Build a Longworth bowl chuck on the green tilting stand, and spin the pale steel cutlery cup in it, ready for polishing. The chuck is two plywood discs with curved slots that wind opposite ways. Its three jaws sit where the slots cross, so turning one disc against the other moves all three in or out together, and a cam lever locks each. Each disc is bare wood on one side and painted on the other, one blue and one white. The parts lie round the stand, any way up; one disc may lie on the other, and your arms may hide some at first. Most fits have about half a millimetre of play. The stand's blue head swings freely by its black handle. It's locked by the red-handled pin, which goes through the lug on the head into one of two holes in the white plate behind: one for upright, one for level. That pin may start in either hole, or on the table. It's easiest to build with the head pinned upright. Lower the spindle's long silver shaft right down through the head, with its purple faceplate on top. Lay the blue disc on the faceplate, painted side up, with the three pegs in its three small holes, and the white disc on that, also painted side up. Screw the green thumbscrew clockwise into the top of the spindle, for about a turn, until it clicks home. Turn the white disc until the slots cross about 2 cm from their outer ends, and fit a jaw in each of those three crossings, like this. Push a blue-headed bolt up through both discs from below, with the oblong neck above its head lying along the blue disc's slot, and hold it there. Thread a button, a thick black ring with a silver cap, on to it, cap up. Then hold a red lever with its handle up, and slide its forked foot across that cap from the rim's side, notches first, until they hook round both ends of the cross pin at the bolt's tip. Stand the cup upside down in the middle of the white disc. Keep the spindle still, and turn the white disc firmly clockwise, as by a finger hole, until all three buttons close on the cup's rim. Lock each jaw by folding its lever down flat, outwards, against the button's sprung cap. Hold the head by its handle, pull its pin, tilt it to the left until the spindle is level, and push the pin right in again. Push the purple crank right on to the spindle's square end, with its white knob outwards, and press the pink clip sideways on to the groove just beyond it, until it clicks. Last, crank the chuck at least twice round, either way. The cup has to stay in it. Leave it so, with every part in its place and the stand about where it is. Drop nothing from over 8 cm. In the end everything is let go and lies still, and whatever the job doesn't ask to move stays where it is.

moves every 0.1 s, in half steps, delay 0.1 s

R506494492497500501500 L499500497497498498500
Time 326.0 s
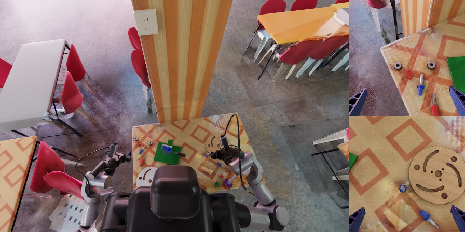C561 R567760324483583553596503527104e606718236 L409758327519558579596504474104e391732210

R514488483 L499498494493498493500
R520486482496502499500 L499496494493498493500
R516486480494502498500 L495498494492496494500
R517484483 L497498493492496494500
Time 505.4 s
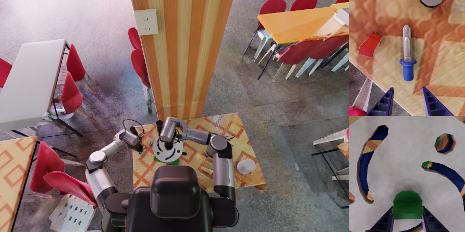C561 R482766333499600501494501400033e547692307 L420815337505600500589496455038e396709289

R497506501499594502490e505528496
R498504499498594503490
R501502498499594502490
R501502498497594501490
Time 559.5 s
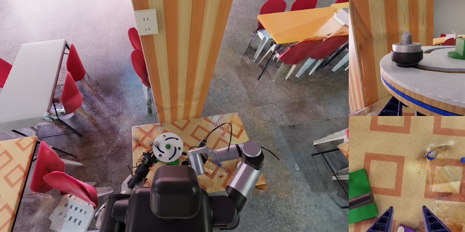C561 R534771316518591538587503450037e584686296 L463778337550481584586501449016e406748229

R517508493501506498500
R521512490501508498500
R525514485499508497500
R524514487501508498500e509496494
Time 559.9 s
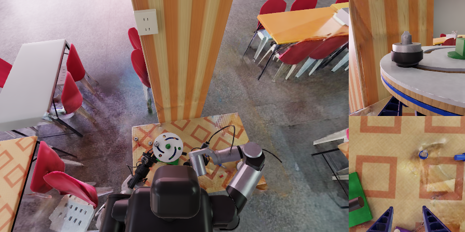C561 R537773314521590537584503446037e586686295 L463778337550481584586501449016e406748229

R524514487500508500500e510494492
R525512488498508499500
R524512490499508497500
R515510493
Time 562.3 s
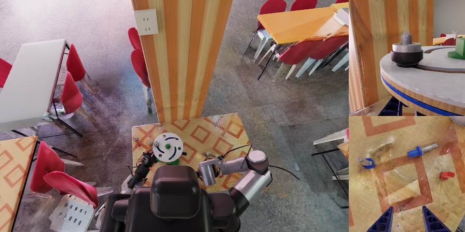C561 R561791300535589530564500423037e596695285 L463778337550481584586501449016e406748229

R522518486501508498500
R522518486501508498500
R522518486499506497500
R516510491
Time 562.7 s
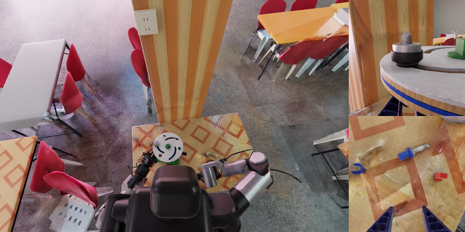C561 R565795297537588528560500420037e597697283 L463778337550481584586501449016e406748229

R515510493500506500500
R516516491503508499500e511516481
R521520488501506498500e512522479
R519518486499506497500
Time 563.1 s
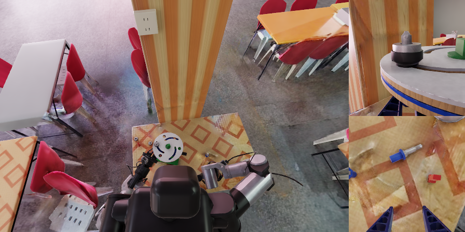C561 R568798295539588527557500418037e598699281 L463778337550481584586501449016e406748229

R520516489501508498500
R518518488501508498500
R519518486499506497500
R513512492
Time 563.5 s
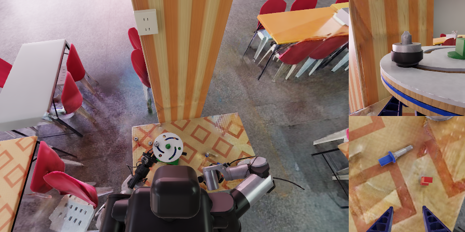C561 R572801293541587526553500415037e600702278 L463778337550481584586501449016e406748229

R509512494500504500500e509512484
R512514494e507514483
R513512495501504498500
R511510495
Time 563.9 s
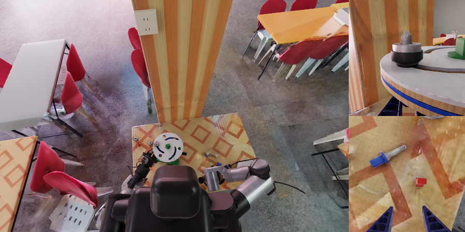C561 R574804291542587525551500414037e601704276 L463778337550481584586501449016e406748229

R508510496
R508510496500504500500
R508510496
R505508496
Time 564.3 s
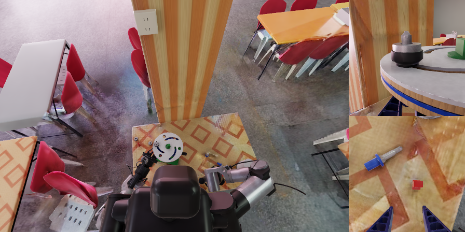C561 R575806290543587524549500413037e601705275 L463778337550481584586501449016e406748229

R505508496
R505508496501502498500
R505506496e502512490
R504504498e504510488
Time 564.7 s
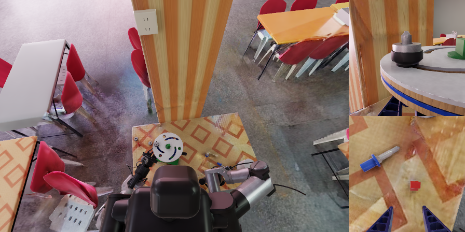C561 R576808289543587524548500412037e601706274 L463778337550481584586501449016e406748229

R504504501
R507504500501502498500
R507504500
R506504499
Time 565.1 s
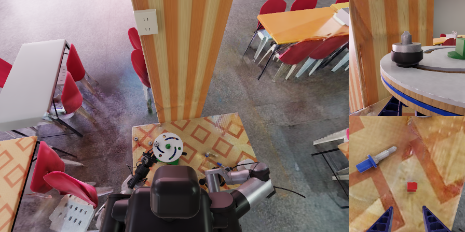C561 R577809289544587524547500412037e601707273 L463778337550481584586501449016e406748229

R503504499500502500500
R504506498
R504506498
R504506498500502500500
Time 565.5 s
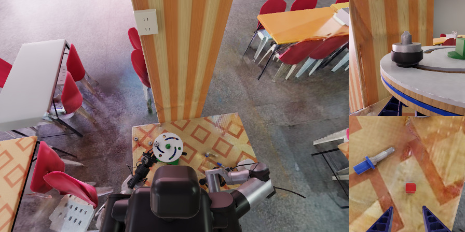C561 R577810289544587523547500412037e601707273 L463778337550481584586501449016e406748229

R504504498
hold
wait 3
R507510505500502500500
R513520506
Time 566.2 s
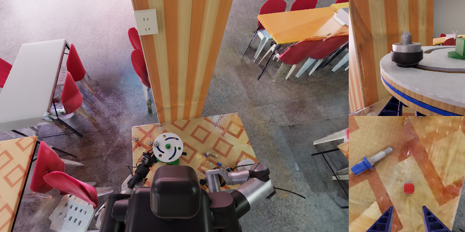C561 R578811289544587523546500411037e601708273 L463778337550481584586501449016e406748229

R514518505498504499500
R512520504
R513522506
R513520506
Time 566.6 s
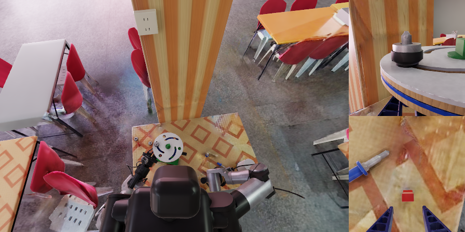C561 R581816290545587521544500410037e601709272 L463778337550481584586501449016e406748229

R512520504
R511522505
R511522505
R508514503
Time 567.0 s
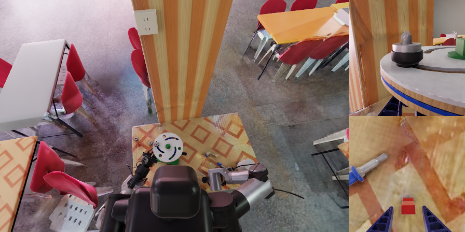C561 R583820291545587521544500410037e601710272 L463778337550481584586501449016e406748229

R504508501
R502504501500500500463
R500502500500500500463
R500500500500500500479
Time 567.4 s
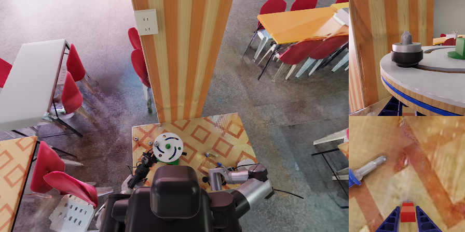C561 R584821291545587521544499410014e601710272 L463778337550481584586501449016e406748229

R500500500500500500486
R499500502500500500486
R499500502500500500486
R500460500
R500420500
R497442505e519472486
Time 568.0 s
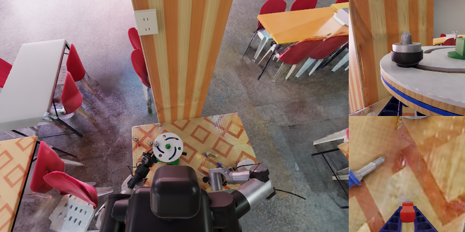C561 R585813290546587521543499410015e602708271 L463778337550481584586501449016e406748229

R491484506e505500489
hold
hold
hold
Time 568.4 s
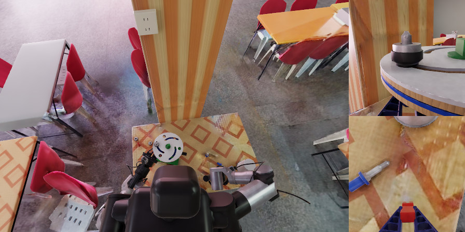C561 R584811291545587521543499410015e604704271 L463778337550481584586501449016e406748229

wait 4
R477466508497490501490
R454432517494480501490
R438420530496476502490
R434426532495474504490
R428430533497472505490
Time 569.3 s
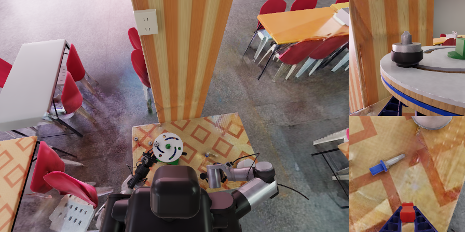C561 R573797295541588523558495419015e602700275 L463778337550481584586501449016e406748229

R427430532497472505490
R425434531495470504490
R424434535495468504490
R422436536497468505490
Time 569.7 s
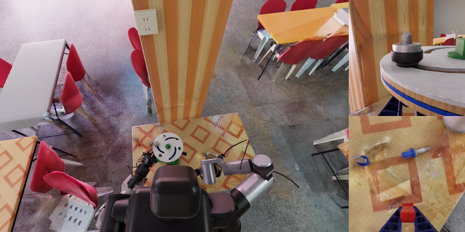C561 R558783300533591527574492434015e597695284 L463778337550481584586501449016e406748229

R422438539499468504490
R420440535497466505490
R419442536497466505490
R443460529501478503490
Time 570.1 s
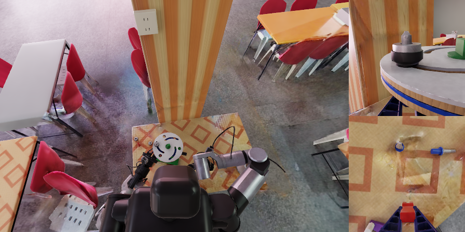C561 R540770308522592531590494456015e589689292 L463778337550481584586501449016e406748229

R467478519502488501490
R478486511499490502490e484468513
R475484512501490503490e484464513
R480484511500490500490
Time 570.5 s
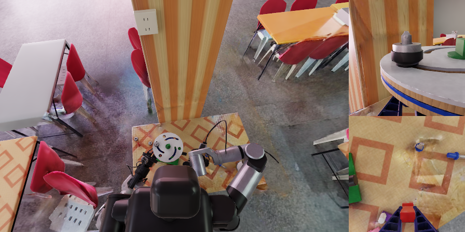C561 R535767310519593533593495463015e585686295 L463778337550481584586501449016e406748229

R477486508500490500490
R478486511499490502490
R476486510499490502490
R475486512501490503490e484476509
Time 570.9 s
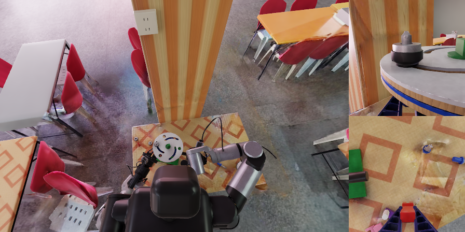C561 R531764311516593533595494470015e582683297 L463778337550481584586501449016e406748229

R475486512501490503490e484474509
R479486512500490500490
R476488510500490500490
R473486511501490503490
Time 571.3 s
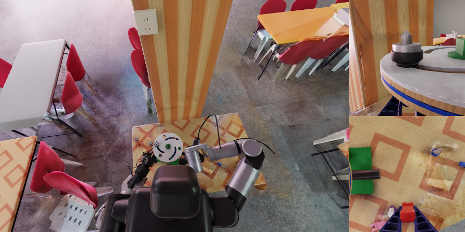C561 R525762314512593534597495478015e580679298 L463778337550481584586501449016e406748229

R479488510499490502490
R479490510500492500490
R476490510501490503490
R473488511501488503490
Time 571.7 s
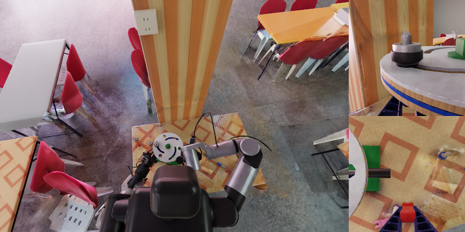C561 R521759315509594534599496486015e577678300 L463778337550481584586501449016e406748229

R475486512501490503490
R473486511501490503490
R475488512500490500490
R480492508500492500490
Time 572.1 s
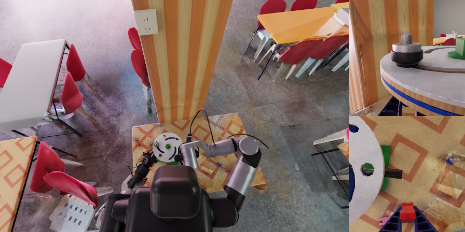C561 R516757317505594535600497494015e575678301 L463778337550481584586501449016e406748229

R480492508501492503490
R477490508501490503490
R473490511501488503490
R473490511501488503490
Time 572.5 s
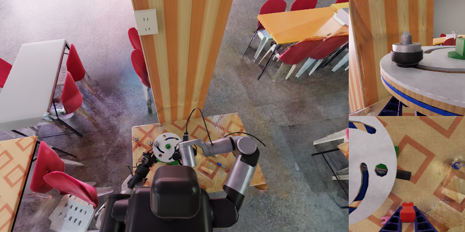C561 R511755319501594535600498501015e573677302 L463778337550481584586501449016e406748229

R473490511502490501490
R472488512502488501490
R483492507499492502490
R485494507499494502490
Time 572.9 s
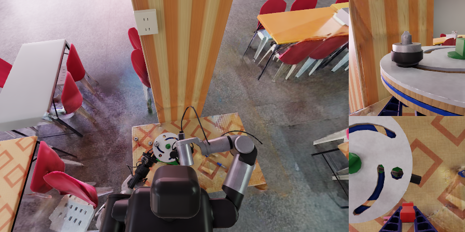C561 R506754321498594535600499509015e570676303 L463778337550481584586501449016e406748229

R477494508502490501490
R470492511501488503490
R472490512501488503490
R475490512502490501490
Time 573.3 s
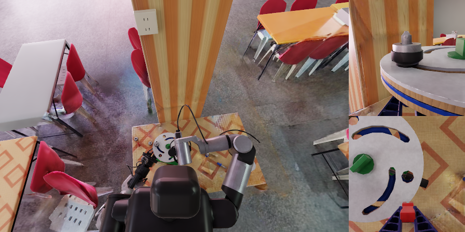C561 R502752323494593535598500517015e568676303 L463778337550481584586501449016e406748229

R474492509502490501490
R473492511501488503490
R473492511501488503490
R473494511501488503490
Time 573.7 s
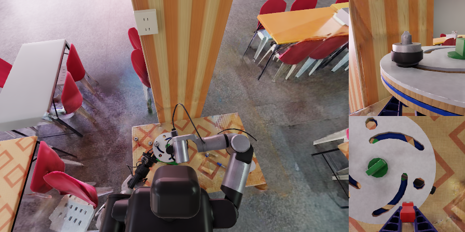C561 R496751325490593535597500526015e566676304 L463778337550481584586501449016e406748229

R472494509501488503490
R472492512502490501490
R476494510502490501490
R476494510502490504490
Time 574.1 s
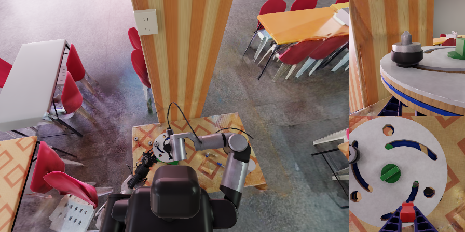C561 R490750327486593535594501535015e563676305 L463778337550481584586501449016e406748229

R473496511502488504490
R472496512502488501490
R472494512502488501490
R472494512502488504490e488512504
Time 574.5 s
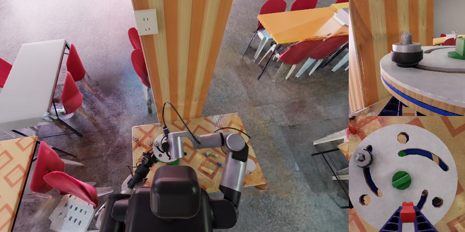C561 R486749329482592534590501543015e561677306 L463778337550481584586501449016e406748229

R478496507501490503490e493512503
R480498508502490501490
R476498510502488501490
R472498512503488502490
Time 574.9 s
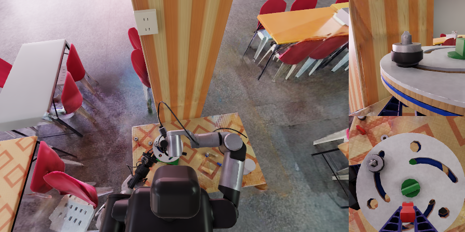C561 R481749330478592533586502551015e558678306 L463778337550481584586501449016e406748229

R472496512502488504490
R472496512502488504490
R479498510502492501490
R478500507502490501490
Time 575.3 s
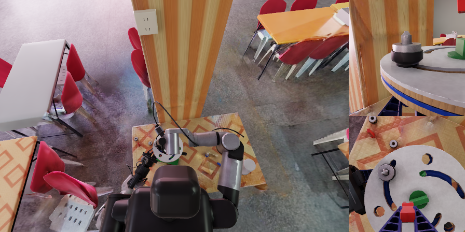C561 R475748333473591533581503559015e556679307 L463778337550481584586501449016e406748229

R475500512503488502490
R474500513503488502490
R473500511502488501490
R473500511502488501490
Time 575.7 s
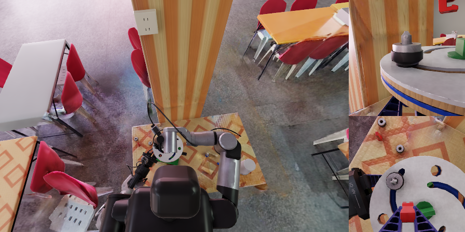C561 R470748334470590532575502566015e553680307 L463778337550481584586501449016e406748229

R482500509502492501490
R482502509501492503490e492514502
R476502510502488504490e489516502
R473502511503488502490
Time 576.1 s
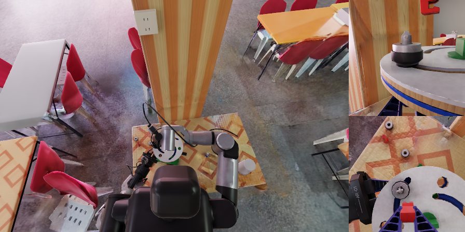C561 R465749336466589530569502572015e550682307 L463778337550481584586501449016e406748229

R475502512503490502490
R476502510503490502490
R490502508
R491504506502496501490
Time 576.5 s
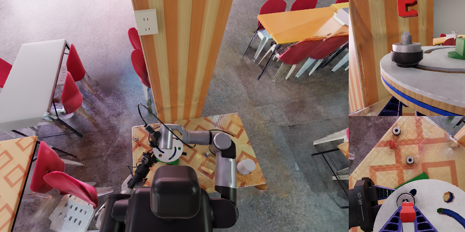C561 R461749338463588529564502577015e548683308 L463778337550481584586501449016e406748229

R485504507502494501490
R484506506502492501490
R485506507502494501490
R488506506502494501490
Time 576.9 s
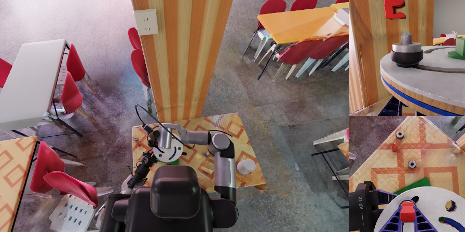C561 R458750339461587528560501580015e547684308 L463778337550481584586501449016e406748229

R492504504
R495504504500498500490
R493506503500496500490
R493506503500496500490
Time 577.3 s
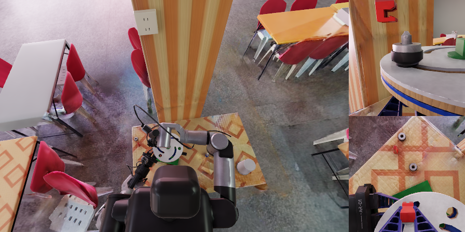C561 R456750340459587528557501582015e545685308 L463778337550481584586501449016e406748229

R493506503502496501490
R493506503
R495506504500496500490
R495506504
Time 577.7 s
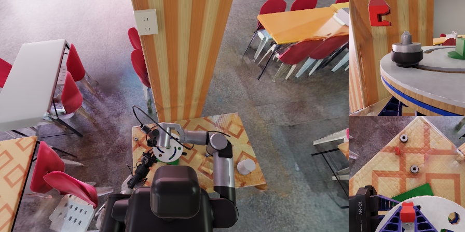C561 R455751340458587527555500584015e545686308 L463778337550481584586501449016e406748229

R496504502
R497504501502498501490
R500506500502496501490
R501510498502496501490
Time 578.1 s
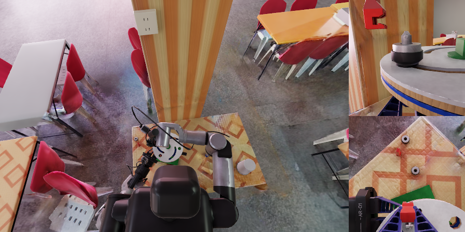C561 R454752340457586526553501585015e544686308 L463778337550481584586501449016e406748229

R502508501502496501490
R502508501
R502508501500496500490
R500508500
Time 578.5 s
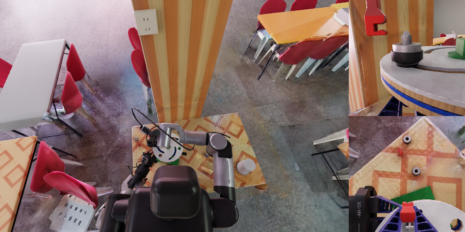C561 R454754340456586526550500586015e545687308 L463778337550481584586501449016e406748229

R500506500500498500490
R502504501
hold
hold
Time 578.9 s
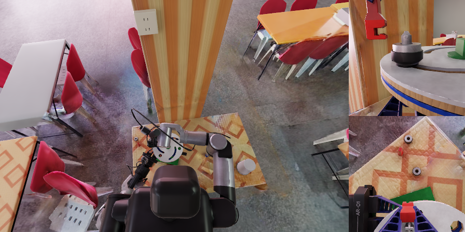C561 R454754340456586525549500587015e545688308 L463778337550481584586501449016e406748229

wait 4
R503502499499500497490
R504504498499500494490
R508504496
R509502494
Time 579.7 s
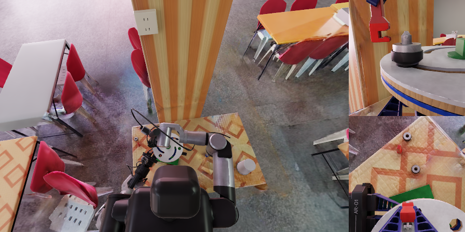C561 R455755339457587525549499587015e545687308 L463778337550481584586501449016e406748229

R511502495
R505500496
R505500496
R507502497
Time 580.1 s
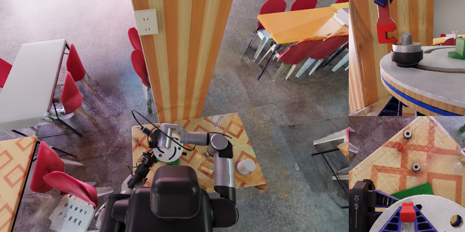C561 R456755338457587525549499587015e547687308 L463778337550481584586501449016e406748229

R508502498
R507502497
R505502496
R505502496
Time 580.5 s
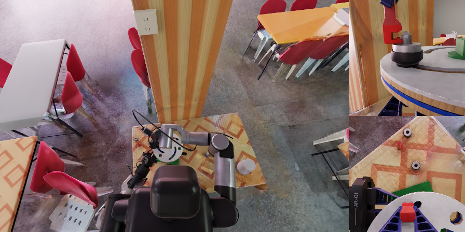C561 R458755338457587525549499587015e548687308 L463778337550481584586501449016e406748229

R505500496
R507500497
R507500497
R507500497
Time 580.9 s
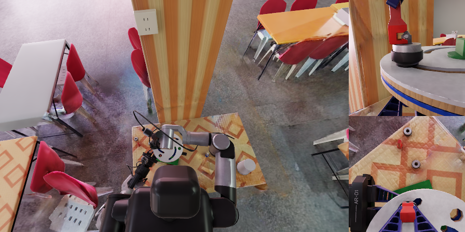C561 R459756337457587525549499587015e549687308 L463778337550481584586501449016e406748229

R507500497
R507500497
R507500497
R504502498
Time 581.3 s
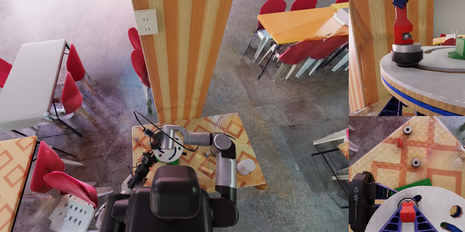C561 R460755337457587525549499587015e550687308 L463778337550481584586501449016e406748229

hold
hold
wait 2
L500500500500500500514
L500500500500500500514
